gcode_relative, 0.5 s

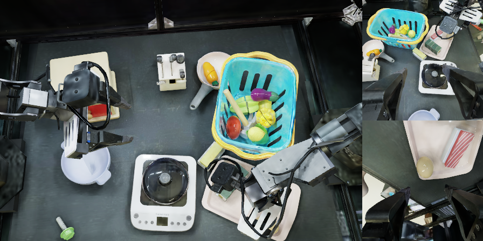R -166 -204 113, -12 -18 -98, 79 -61 2, 55. L -1 72 294, 1 -82 -58, -100 -1 -1, 58. Camera -264 -16 890, 40 -2 -92, -8 -100 -1

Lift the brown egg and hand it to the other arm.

T1 G91 G1 X-3.1 Y-1.5 Z-13.0 A-0.2 B0.7 C0.2 S55.8
T2 G91 G1 X0.0 Y0.0 Z0.0 A0.0 B0.0 C0.0 S59.2
